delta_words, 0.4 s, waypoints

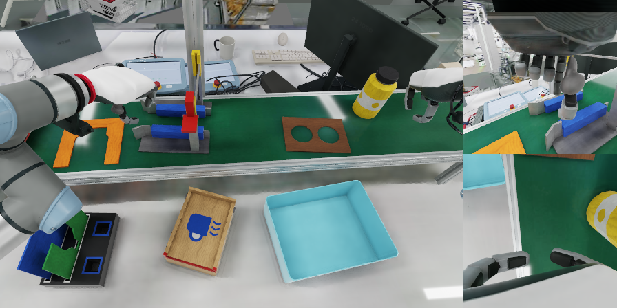R 512 506 496, 0 100 0, -7 0 100, 23, tips -26 99 206, -24 141 209, -33 93 138, -54 91 136, -77 93 132. L -211 530 488, 10 99 8, 46 -12 88, 41, tips 5 99 201, 7 159 202, 21 107 130, 41 110 127, 63 116 119. Camera 825, 4 83 56, 100 -5 0

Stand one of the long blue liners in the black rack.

R right 0 open 5t500500500m500500500r500500500 L right 65 down 56 away 88 tipnear 7 ccw 25 tipright 2 open 8t500500500i500500500m500500500l500500500
